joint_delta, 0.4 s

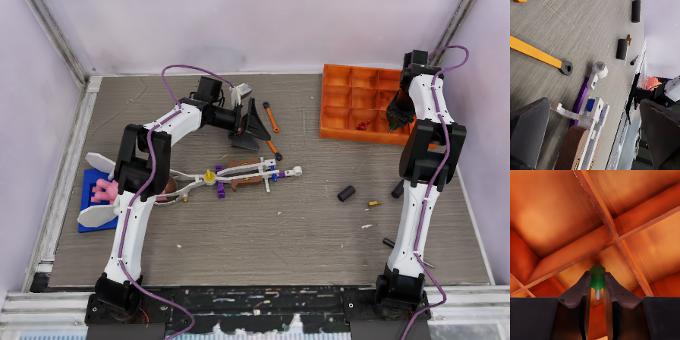R joints -12 144 129 -57 9 25, 518 -422 30, 27 -20 -94, -62 -78 -1, 13. L joints -20 142 110 -23 62 -25, 439 -16 70, -4 -92 -38, -24 -36 90, 89. Camera -162 -9 962, 49 1 -87, -1 -100 -2

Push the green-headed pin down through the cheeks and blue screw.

R516467598357466377487 L500500500500500500501
